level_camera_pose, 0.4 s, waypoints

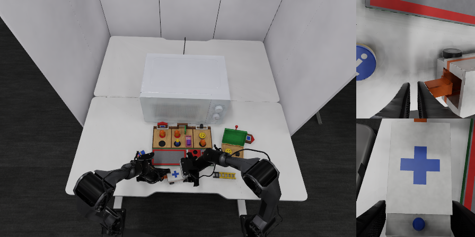R 56 1034 312, -50 86 -9, -18 -1 98, 67. L -70 1035 289, 31 95 6, 94 -31 16, 7. Camera 1073, 2 85 52, 100 -2 0
R514759328450586491482499598067 L482759322531595506594469516007

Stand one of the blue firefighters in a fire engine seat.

R517750329450586491482500598068 L480753323533593518593465509006
